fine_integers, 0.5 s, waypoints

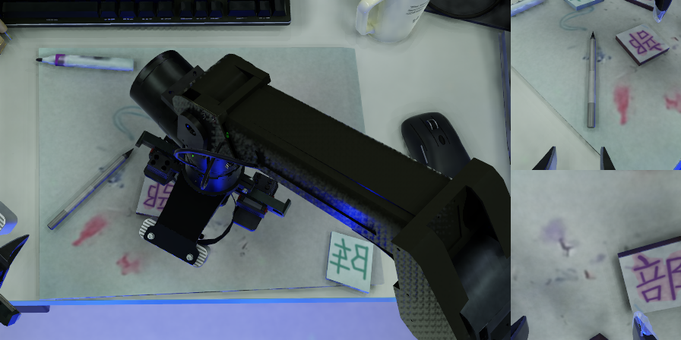R 291 -30 48, 2 -1 -100, 47 88 0, 65. L 237 183 70, 59 -54 -60, -67 -74 1, 27. Camera -2 -1 874, 37 -9 -93, -1 -100 9
29141,-3048,4754,7579,30310,-60,6460,23714,18324,6989,23809,-9045,11915,2711

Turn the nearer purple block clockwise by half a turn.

30464,2614,3809,3452,31243,-282,6482,23712,18310,6989,23805,-9048,11920,2706
